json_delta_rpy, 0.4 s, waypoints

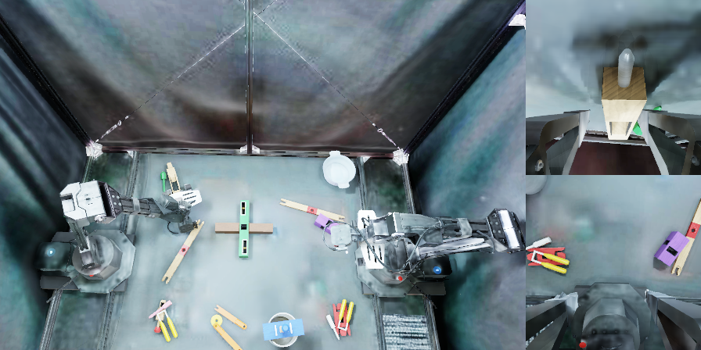R 0 -310 250, 0 14 -99, 100 3 1, 61. L 262 253 22, 64 22 -74, -34 94 -2, 47. Camera -253 -18 1228, 43 -3 -90, 1 -100 3

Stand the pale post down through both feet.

{"right": {"position": {"x": 0.0, "y": 0.0, "z": -0.2}, "rotation": {"roll": -0.1, "pitch": 0.0, "yaw": 0.1}}, "left": {"position": {"x": -2.8, "y": 5.5, "z": -3.9}, "rotation": {"roll": 0.8, "pitch": 0.7, "yaw": -0.1}, "grip": 0.77}}
